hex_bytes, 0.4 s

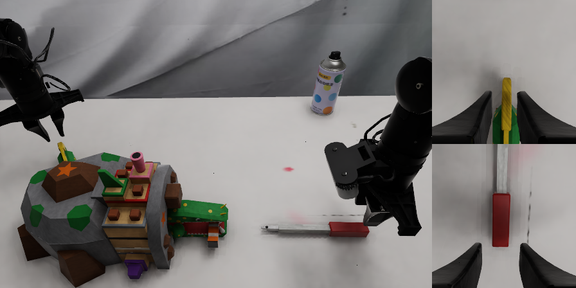R 224 401 267, -2 100 -1, 4 1 100, 32. L -370 383 470, -11 98 14, 84 2 55, 22. Camera 471, -3 68 73, 100 5 0

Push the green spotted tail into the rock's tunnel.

8028027F4800800800AAD800800800800800800C67
